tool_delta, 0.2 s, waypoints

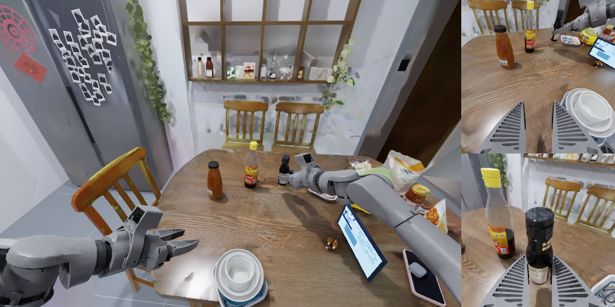R 242 540 659, -25 54 81, 93 -9 35, 44. L -129 515 329, 48 66 57, 81 -9 -58, 54. Base. Camera 671, 0 54 84, 100 0 0

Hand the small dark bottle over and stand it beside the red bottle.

R520468484503502492456 L500500500500500500501
